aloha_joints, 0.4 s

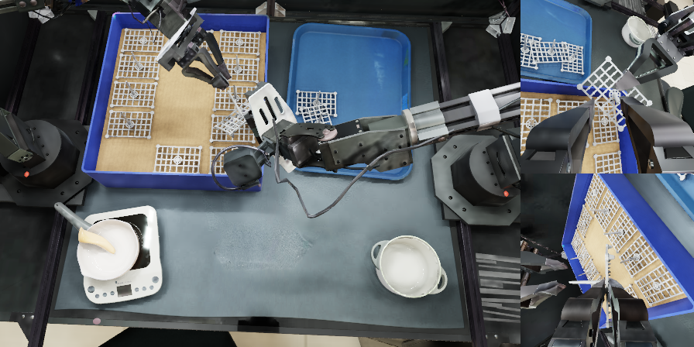R joints 11 8 10 -53 52 -4, 38 30 204, 53 56 -64, -47 -44 -77, 2. L joints 36 -10 28 -56 57 49, 90 76 240, -40 -70 -59, -87 8 49, 23. Camera -277 -1 813, 32 1 -95, 4 -100 0
[0.625, -0.183, 0.482, -0.975, 1.002, 0.858, 0.44, 0.185, 0.144, 0.171, -0.933, 0.909, -0.072, 0.04]

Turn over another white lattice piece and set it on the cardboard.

[0.621, -0.192, 0.480, -0.982, 1.001, 0.865, 0.46, 0.186, 0.145, 0.169, -0.935, 0.908, -0.066, 0.00]
